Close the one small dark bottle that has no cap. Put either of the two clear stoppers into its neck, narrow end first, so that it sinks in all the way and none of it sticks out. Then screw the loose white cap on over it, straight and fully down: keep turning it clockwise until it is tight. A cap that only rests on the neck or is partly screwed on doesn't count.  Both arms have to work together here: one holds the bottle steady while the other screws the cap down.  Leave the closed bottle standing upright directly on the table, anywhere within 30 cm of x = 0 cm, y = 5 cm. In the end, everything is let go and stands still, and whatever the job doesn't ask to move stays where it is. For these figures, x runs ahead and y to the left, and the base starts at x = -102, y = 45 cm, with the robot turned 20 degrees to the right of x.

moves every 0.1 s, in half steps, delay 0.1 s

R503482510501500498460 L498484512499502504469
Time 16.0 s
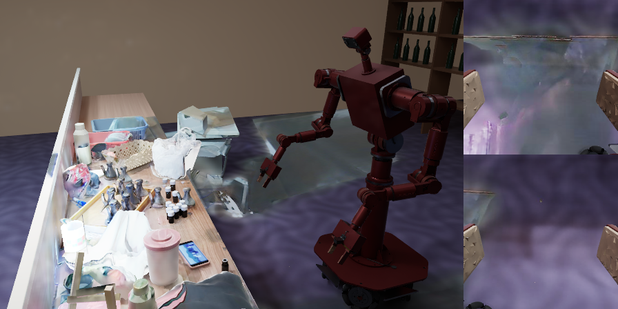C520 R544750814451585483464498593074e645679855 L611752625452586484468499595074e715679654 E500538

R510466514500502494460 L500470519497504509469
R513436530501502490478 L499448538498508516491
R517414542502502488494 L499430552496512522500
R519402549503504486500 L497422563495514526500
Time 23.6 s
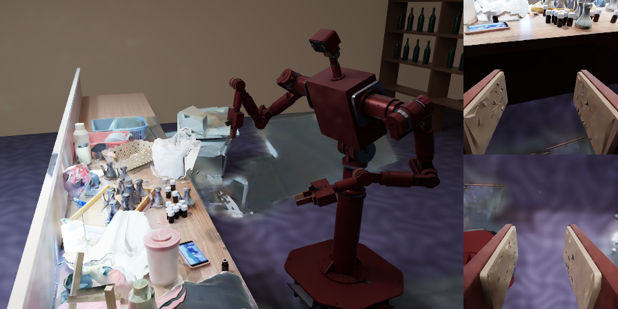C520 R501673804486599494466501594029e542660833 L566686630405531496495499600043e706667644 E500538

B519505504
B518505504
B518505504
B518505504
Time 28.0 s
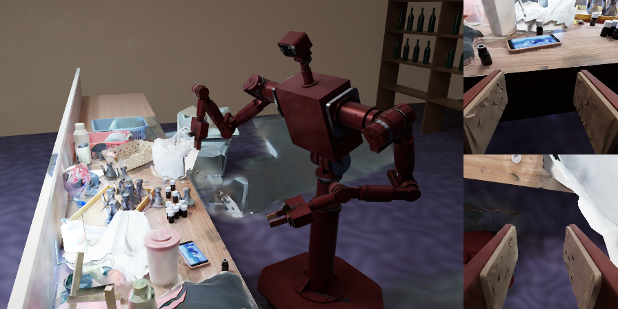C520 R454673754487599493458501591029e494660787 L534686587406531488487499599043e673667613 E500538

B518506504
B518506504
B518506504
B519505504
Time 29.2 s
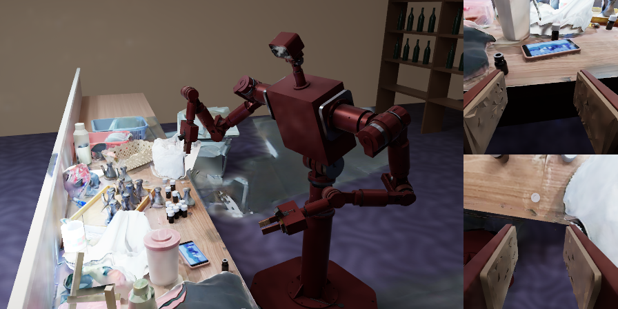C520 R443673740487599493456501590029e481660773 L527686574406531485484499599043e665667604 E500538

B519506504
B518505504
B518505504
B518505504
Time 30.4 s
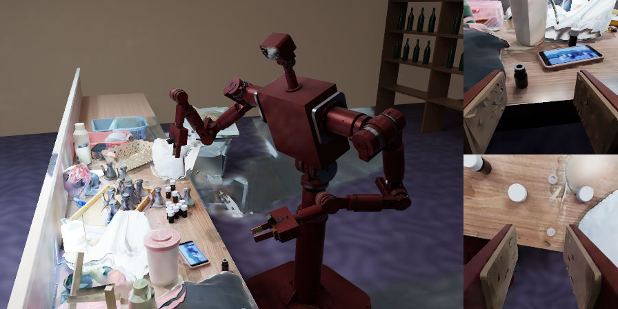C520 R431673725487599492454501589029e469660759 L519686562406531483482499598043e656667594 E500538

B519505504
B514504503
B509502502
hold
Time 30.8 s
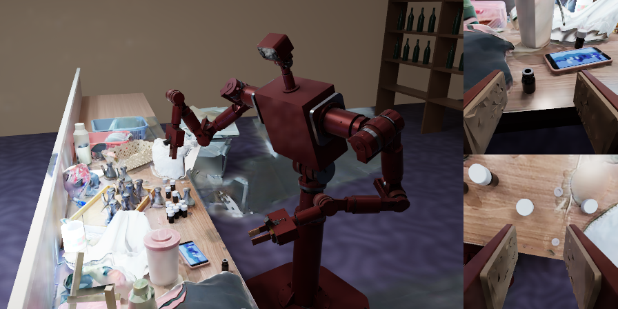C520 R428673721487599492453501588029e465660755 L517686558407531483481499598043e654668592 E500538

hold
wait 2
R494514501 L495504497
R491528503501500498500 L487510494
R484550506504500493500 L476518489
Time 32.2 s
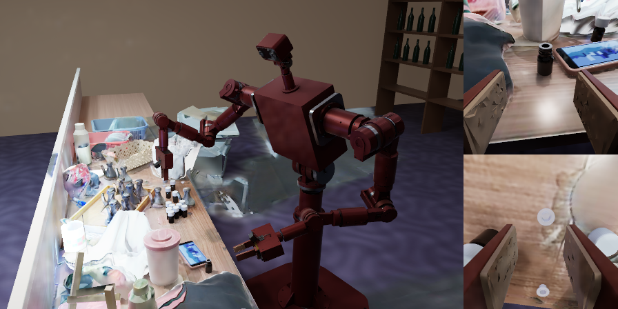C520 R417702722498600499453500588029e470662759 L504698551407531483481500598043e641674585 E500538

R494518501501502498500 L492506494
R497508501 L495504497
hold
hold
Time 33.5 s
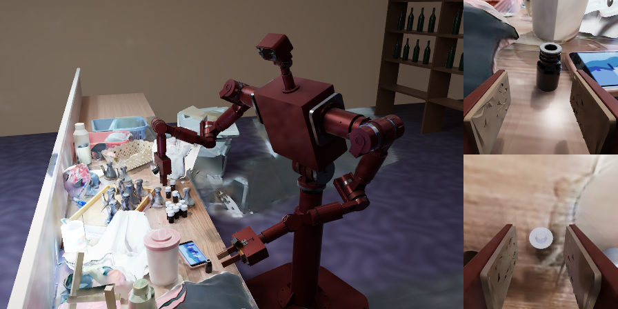C520 R415710723499600500454500589029e472664758 L489705550412532466463497593038e620673601 E500538

R500512500 L443520489493498500500e459522439
R500510500 L464514486
R500506500 L481510490
R500504500 L488506492e496510459
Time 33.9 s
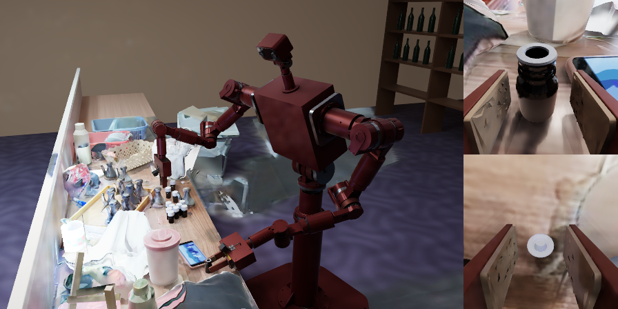C520 R415712723499600500454500589029e472664758 L480709549412531463461499592038e613676592 E500538

R500502500500498500494 L495502497500500500493e503508466
R502502501500498500494 L499500497498502499493
hold
hold
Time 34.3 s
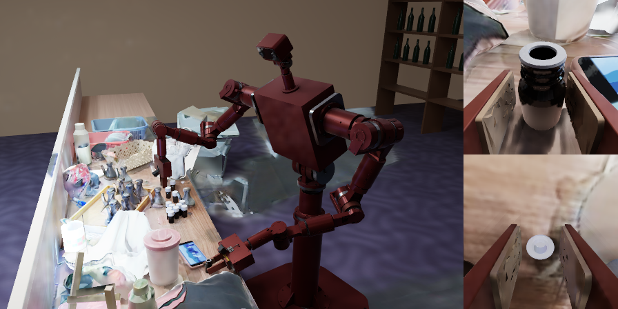C520 R415713723500600500453500588023e473664758 L479710547413531463461500592031e612677587 E500538

hold
hold
R500500500500500500490 L500500500500500500481
R500500500500500500490 L500500500500500500481
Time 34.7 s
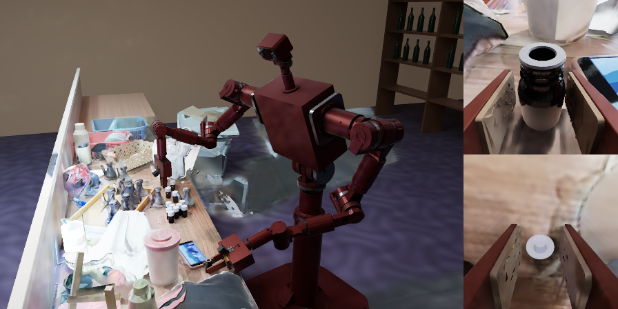C520 R415713723500600500453500588020e473664758 L479709548412531463461500592028e612677588 E500538

L500500500500500500489
L500500500500500500489
L500500500500500500489
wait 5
R500478500 L500490500
R498458499 L500480500
R499426497498500503500 L501468517e510502492
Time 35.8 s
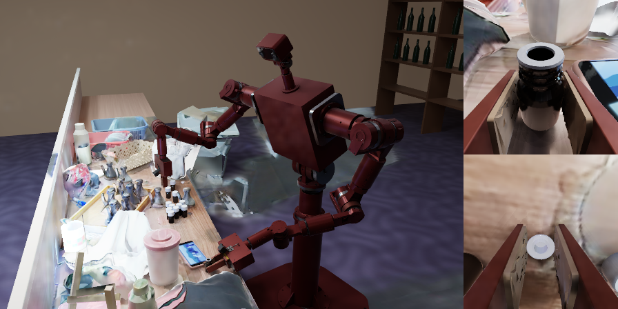C520 R416712723500600500452500588015e472664758 L479709547412531463461500592025e612677588 E500538

R502400494 L504462534e514502490
R520408463497504505500 L499476552500510500490
R536422430495508508500 L494490568502520501490
R552448407496510507500 L483500594502528501490e509506465
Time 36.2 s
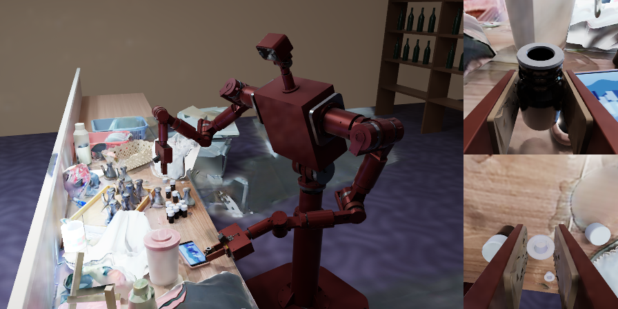C520 R418692718497600498455500589015e466662754 L478702556411531468466500594025e614677587 E500538

R554466397496510507500 L475504618500530500490e498506460
R558472394494508506500 L474504624498530499490
R558472394494508506500 L474504627500530500490
R559476393495510504500 L472504626500530500490
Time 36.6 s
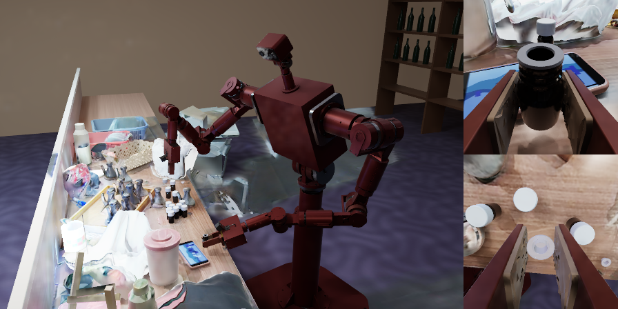C520 R430684697492600495462502593015e465665737 L474703581406531488487500599025e613678582 E500538

R557480391495510504500 L471504627500532500490e462500475
R557488391496510502500e508504407 L471502627502532501490e452498471
R558496390497512501500e517500408 L473504621499530502490
R557506392501512498500 L473502617500528500490
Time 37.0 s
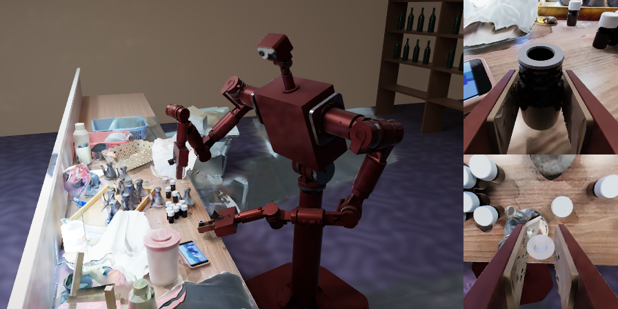C520 R442681674489599493471504596015e467667717 L468704608405531510511499599025e606677580 E500538

R557514392501512496500 L475502611500528500490e443488496
R558526394503512492500 L481512583500516500490e458488513
R558538397506512487500 L486522558497506501490
R553542405509512487500 L493522536
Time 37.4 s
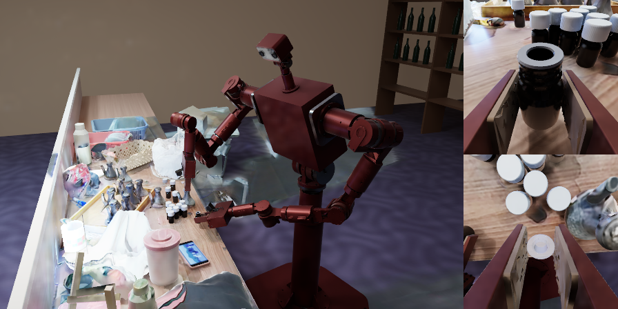C520 R454686652494600496481503598015e475667699 L463706628408531525526499597025e596675581 E500538

R550540413508510488500e563492426 L497520522
R538536432504510493500e561496447 L499514509e478498471
R531536446499510497500 L499508502e478500464
R518526466500508500500 L498506496
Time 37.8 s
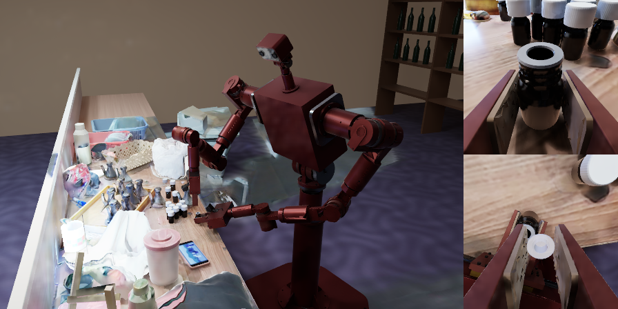C520 R463694635500600500489500599015e485666686 L463709633408531525526499596025e593674583 E500538

R513516480
R506508492
Le495500489
Le495500489
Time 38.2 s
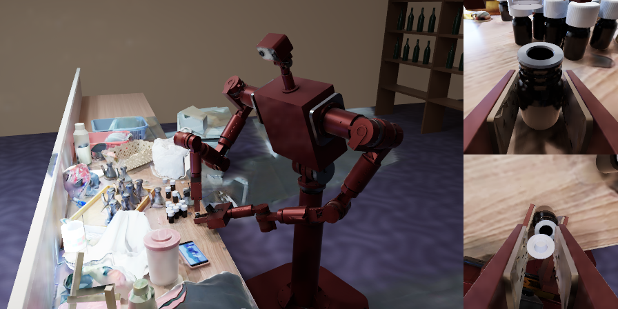C520 R465697631500600500492500600015e489666684 L463709633408531525526500596025e592674581 E500538

hold
hold
hold
R501506503500506500500
R500512507500512500500
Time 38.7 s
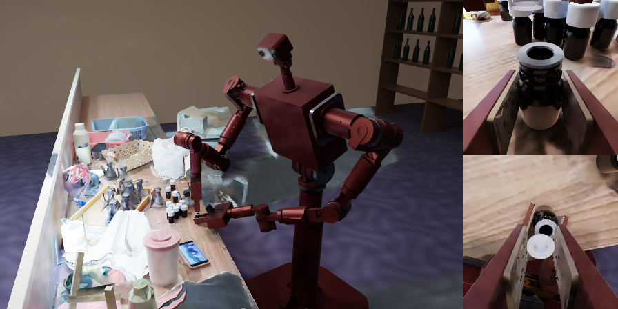C520 R465697631500600500492500600015e489666684 L463709633408531525526500596025e591673580 E500538

R501512506500510500500
R501512503500510500500
R501510503500508500500
R500508500500506500500
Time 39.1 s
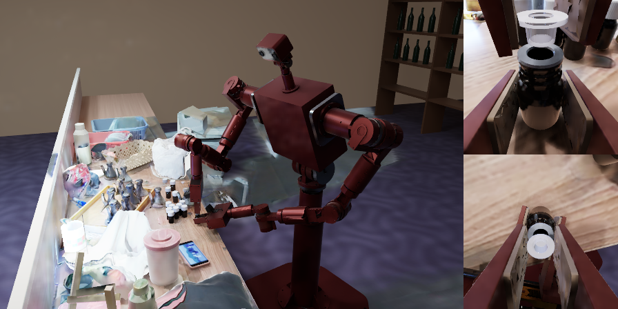C520 R465700632500600501500499600015e491667685 L463709633408531525526500596025e591673580 E500538

R500504500
hold
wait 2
R500500500500506500500
R498500499500510500500
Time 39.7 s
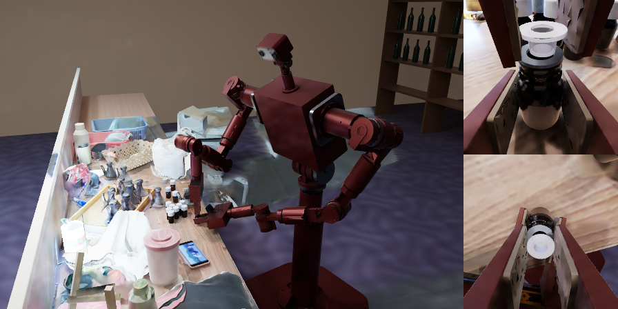C520 R465701632500600500503500600015e491668685 L463709633408531525526500596025e591673580 E500538

R499500497498506499500
hold
hold
hold
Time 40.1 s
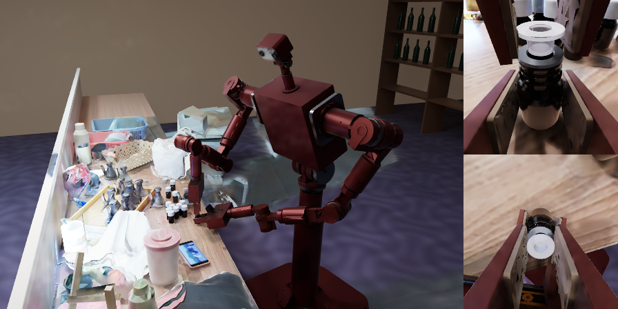C520 R465701632500600500507500600015e492668685 L463709633408531525526500596025e591673580 E500538

hold
R500500500500502500500
R502500501500504500500
hold
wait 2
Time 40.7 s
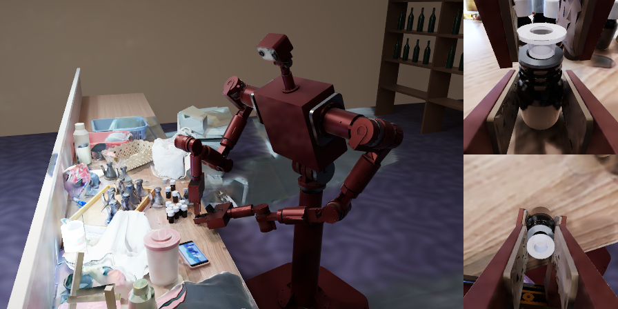C520 R465701632500600500509500600015e492668685 L463709633408531525526500596025e591673580 E500538

hold
hold
R498500499500504500500
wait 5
R500500500500504500500
hold
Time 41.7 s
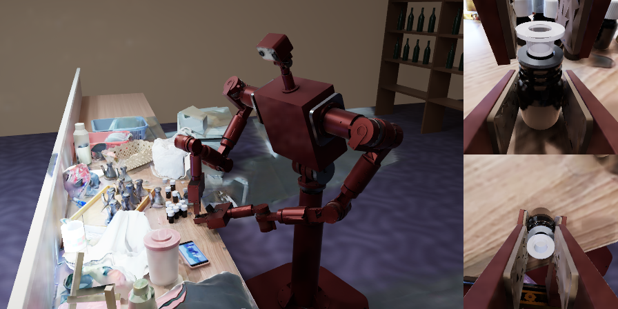C520 R465701632500600500511500599015e492668685 L463709633408531525526500596025e591673580 E500538

hold
hold
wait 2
R500500500500504500500
R500498500
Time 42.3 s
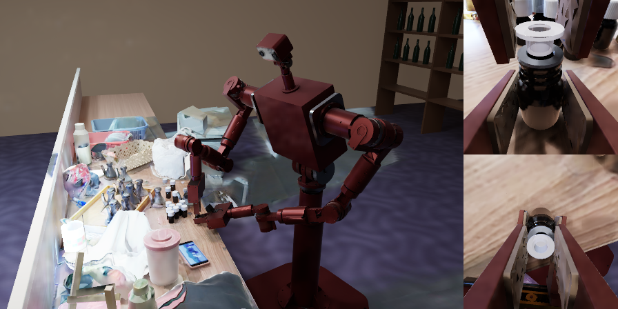C520 R465701632500600500513500599015e492668685 L463709633408531525526500596025e591673580 E500538

hold
hold
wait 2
R500500500500504500500
hold
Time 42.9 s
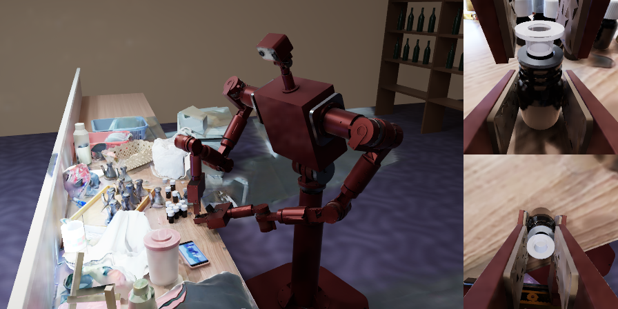C520 R465701632500600500515500599015e493668685 L463709633408531525526500596025e591673580 E500538

hold
hold
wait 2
R500500500500502500500
hold
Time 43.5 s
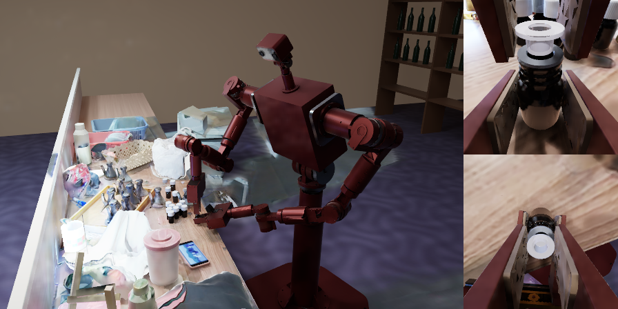C520 R465701632500600500516500599015e493668684 L463709633408531525526500596025e591673580 E500538

hold
hold
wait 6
R500500500500500500506
R500500500500500500506
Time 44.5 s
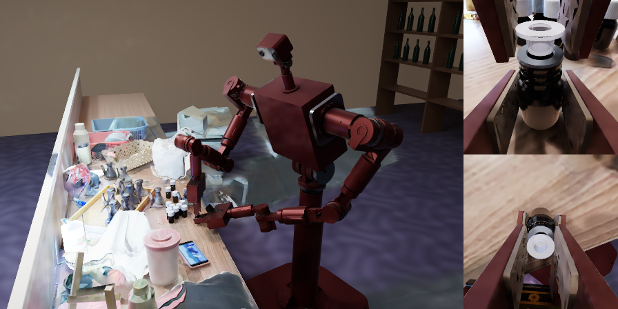C520 R465701632500600500517500599017e493668684 L463709633408531525526500596025e591673580 E500538

hold
hold
hold
hold
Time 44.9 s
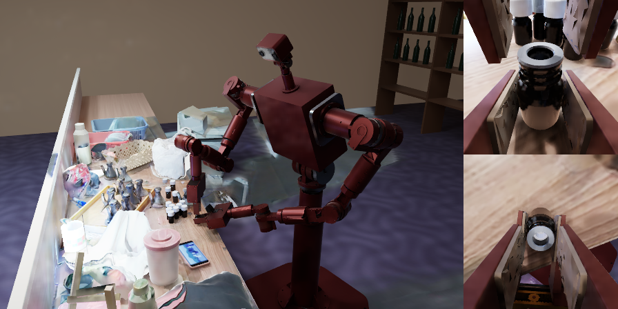C520 R465701632500600500517500599020e493667684 L463709633408531525526500596025e591673580 E500538

R500478500
R500456500499500502500
R483436525497490508520
R469424554496478509520
R451442585495466511505
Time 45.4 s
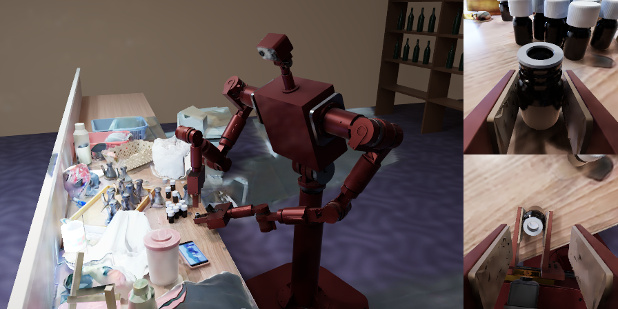C520 R463691636498600499511502599038e489666685 L463709633408531525526500596025e591673580 E500538

R439460603496460514500
R436474614498456513500e444514585
R437480617501450510500e448510593
R440492619503448507500
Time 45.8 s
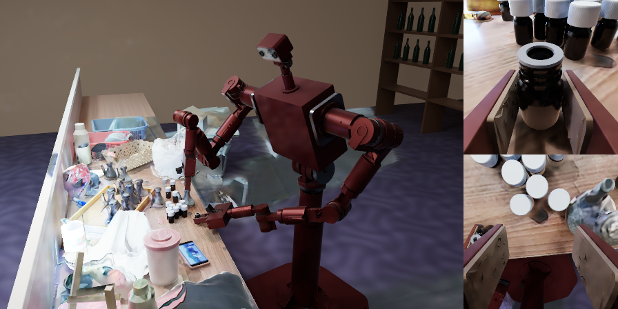C520 R451682657490599494478504597040e476668699 L463709632408531525526500597025e591673580 E500538

R440498619504444505500
R439506620506448502500
R439510620507452500500
R444516621507458497500
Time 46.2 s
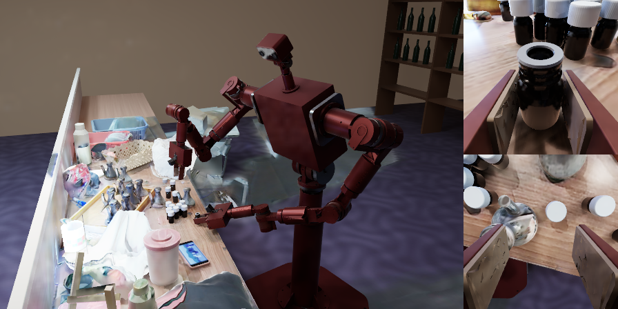C520 R438682682490599493440500580040e466667724 L463709632408531525526500597025e591674580 E500538

R445520619508462496500
R445522619508462496500
R445522619508462496500e499456629
R445522622506464494500e501450621
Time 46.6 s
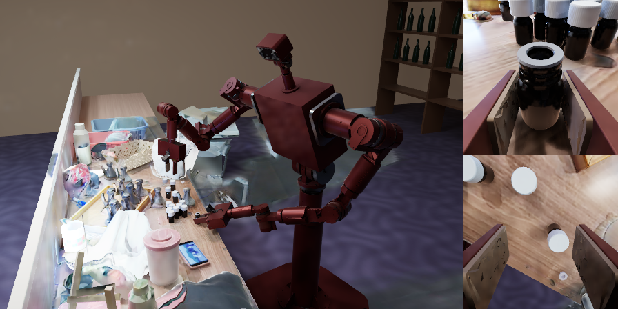C520 R428685704494600495420498561040e464663746 L463709632408531525526500597025e591674580 E500538

R445522622506464494500
R453528610508466496500
R458536599507470497500
R477550567504486498500
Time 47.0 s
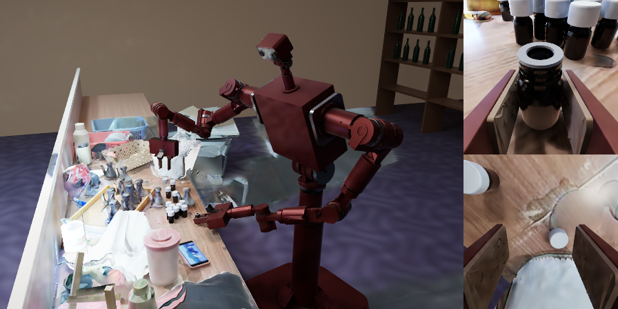C520 R415692730499600499406499533040e466653769 L463709632408531525526500597025e591674580 E500538

R493558539
R499546519
R501530510
R499512504
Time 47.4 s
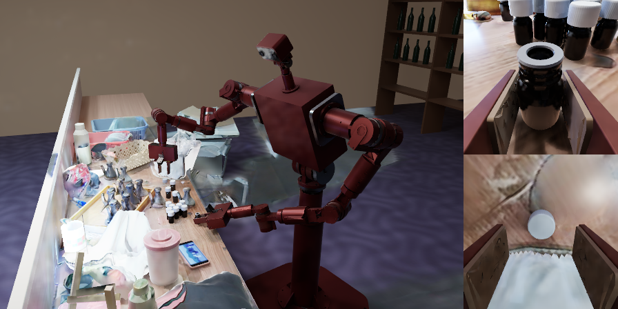C520 R414701738500600500405499530040e470652775 L463709633408531525526500596025e591674580 E500538

hold
hold
hold
R502508501
R502516501
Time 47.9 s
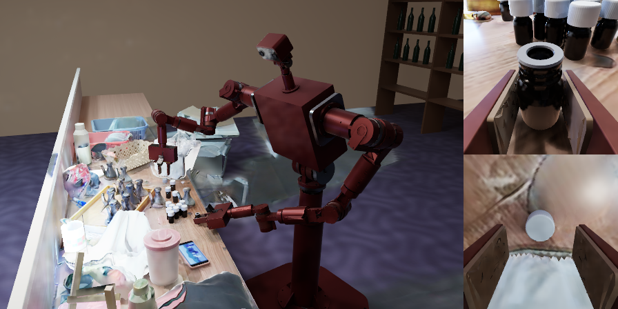C520 R413702739500600500405499530040e471652775 L463709632408531525526500596025e591674580 E500538

R502528504
R502536504
R502534501
R502528501
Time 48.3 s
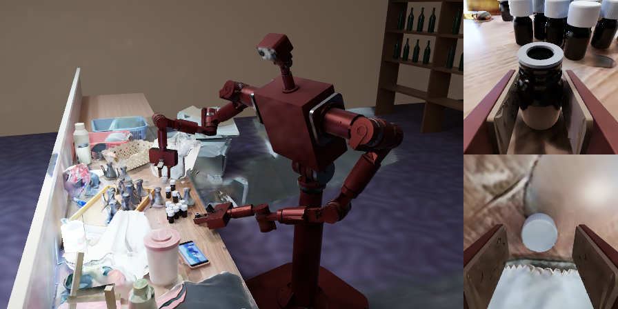C520 R414708739499600500405499530040e472653776 L463709632408531525526500596025e591674580 E500538

R500518500
R500510500
R500504500500498500492
R500502500500500500492
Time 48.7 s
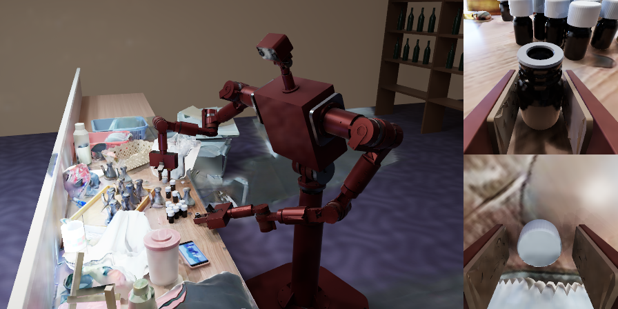C520 R414712739500600500405499530038e473654775 L463709632408531525526500596025e591674580 E500538

hold
hold
hold
hold
R500500500500500500484
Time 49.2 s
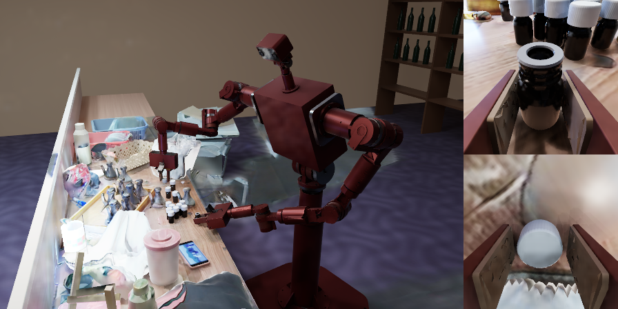C520 R414712739500600500404500529033e474654775 L463709632408531525526500597025e591674580 E500538

R500500500500500500484
R500500500500500500492
R500500500500500500492
R500500500500500500492
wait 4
R499478497
R501458496
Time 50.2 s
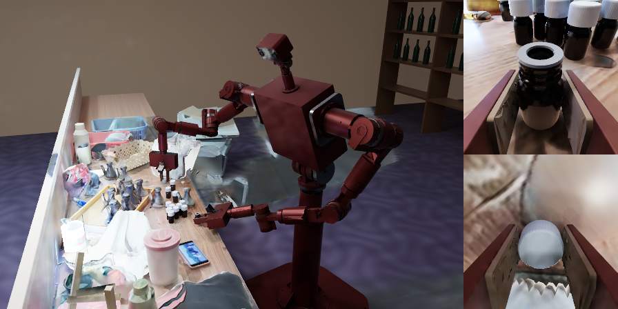C520 R414711739500600501404500530026e473654775 L463709632408531525526500597025e591674580 E500538

R499424490
R499398483
R514408449498484503490
R531430417498468506490
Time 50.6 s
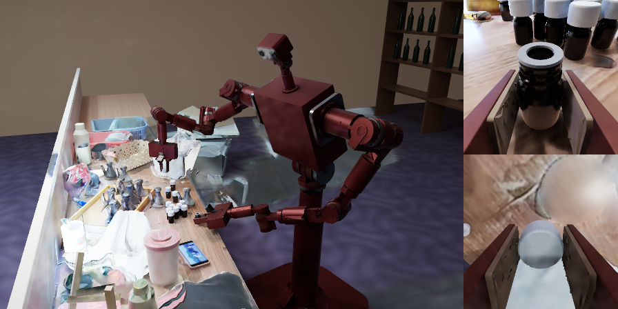C520 R415698737501600501405500530026e469652774 L463709633408531525526500596025e591674580 E500538

R544456397497460508490
R548472388497458508490
R551478387498458506490
R550476387497458508490
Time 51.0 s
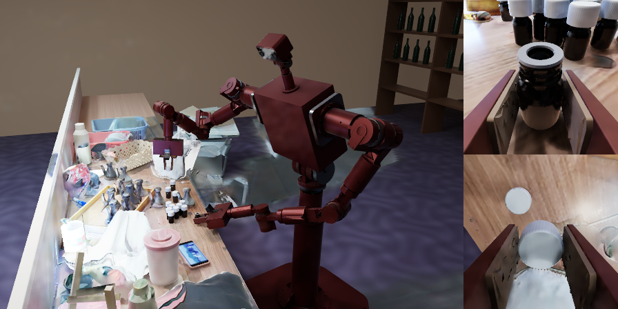C520 R424686715495600499400495500026e462655762 L463709633408531525526500596025e591673580 E500538

R552476385497458508490
R552478385497458508490
R552480385499454509490
R552482385500452507490
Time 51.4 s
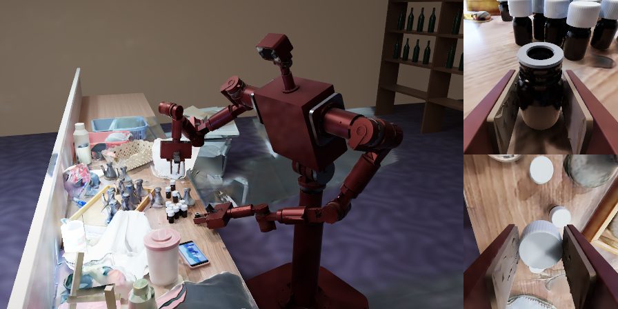C520 R434682694491599495404490474026e457658747 L463709633408531525526500596025e591673580 E500538

R554490385504444505490
R556496386506438506490e497504385
R556502386505438503490e526516376
R558510387507440500490
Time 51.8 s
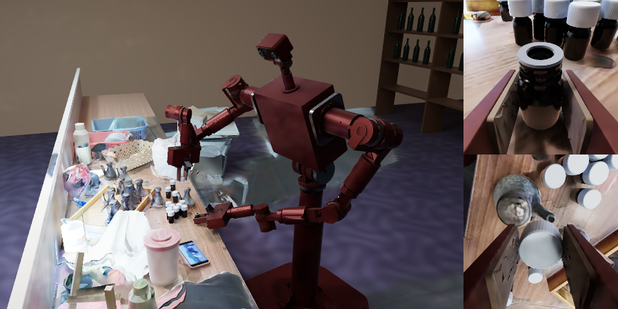C520 R445680670489599493424487437026e454659724 L463709633408531525526500596025e591673580 E500538

R563524390509448494490
R563532393509454489490
R557538403509454489490
R552538410509456489490
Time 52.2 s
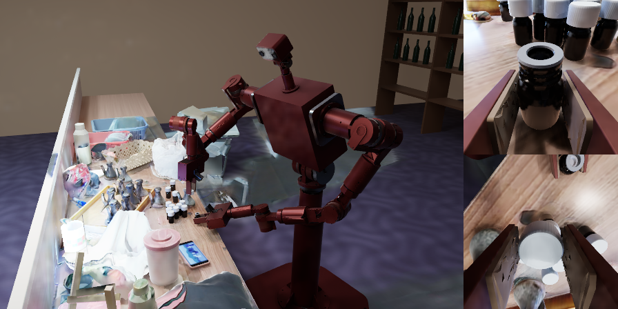C520 R459686644496600497459495409026e465662699 L463709633408531525526500596025e591673580 E500538

R535546439506476494490
R520552465501494498490
R508542484e539518495
R504528493e540516493
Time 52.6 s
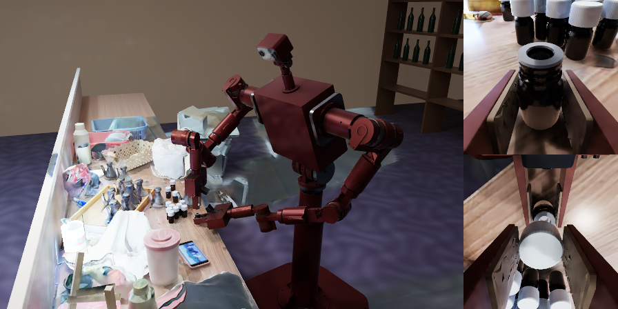C520 R464695633500600500474500404026e473664690 L463709632408531525526500597025e591673580 E500538

R504514498
hold
hold
hold
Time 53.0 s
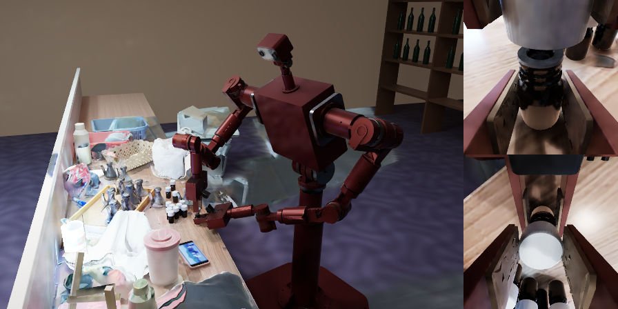C520 R465698632500600500473500404026e478666690 L463709632408531525526500597025e591673580 E500538

hold
R500502500
R499504497
R499506497e524504489
R501504498e529506488
R503504499
R500504500
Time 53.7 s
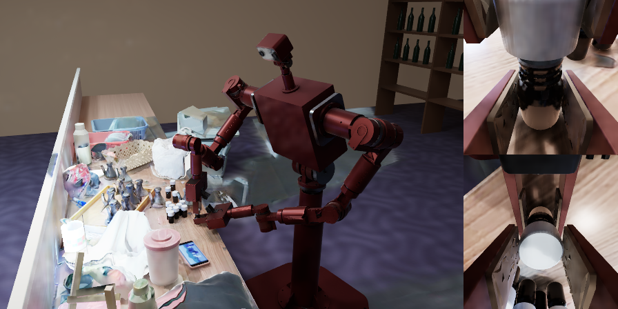C520 R465699632500600500474500404026e481666689 L463709632408531525526500597025e591673580 E500538

R500504500
R500504500
Re520504492
R500504500e525504491
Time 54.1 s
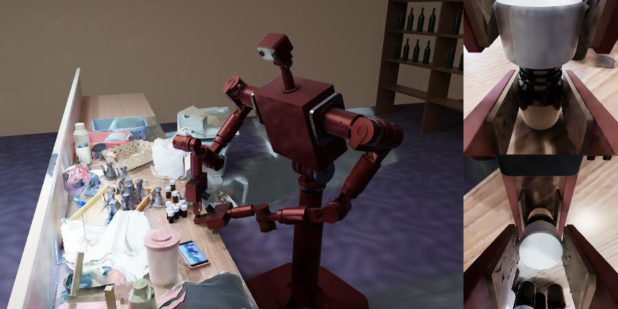C520 R465700632500600500474500403026e482667689 L463709632408531525526500597025e591673580 E500538

R500504500
R500504500
hold
R500504500
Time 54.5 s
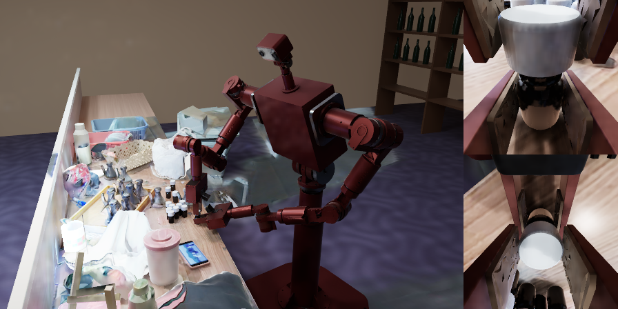C520 R465701632500600500474500404026e485667688 L463709632408531525526500597025e591673580 E500538

R500504500
Re517502492
R500504500e520502492
R500506500
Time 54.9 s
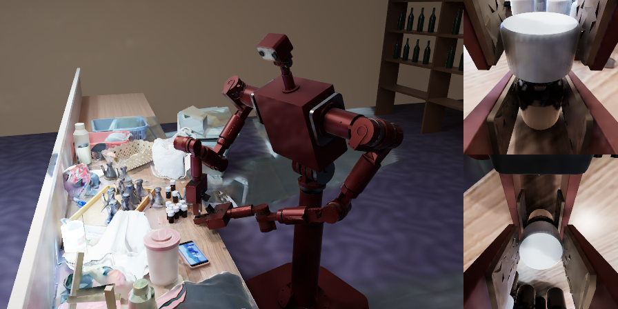C520 R465702632500600500474500403026e487668687 L463709632408531525526500597025e591673580 E500538

hold
hold
R500502500
R500504500
R500504500
R500500500
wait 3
R500500500500504500490
R500500500500510500490
